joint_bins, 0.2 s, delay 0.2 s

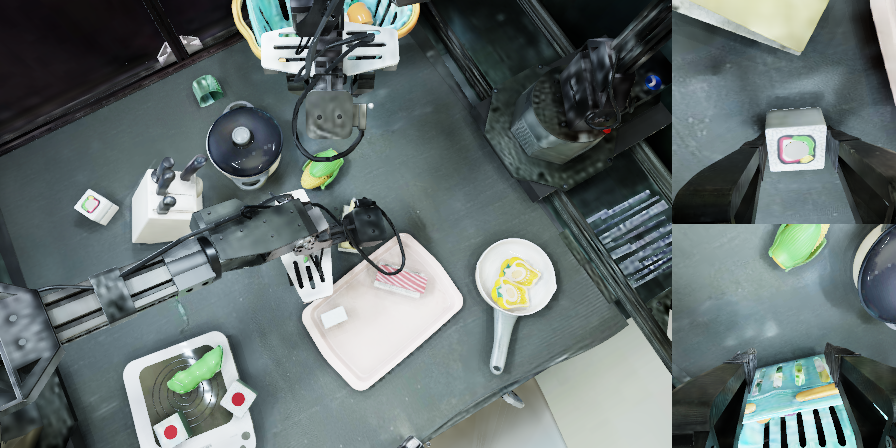R joints -27 0 13 0 76 -88, 160 -154 173, 0 0 -100, 47 88 0, 44. L joints 1 37 -11 0 64 13, 13 -16 16, 0 1 -100, -97 23 0, 36. Camera -112 -10 700, 21 -11 -97, -49 -87 0

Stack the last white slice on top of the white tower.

128 128 128 128 128 128 187 127 104 149 128 131 128 0
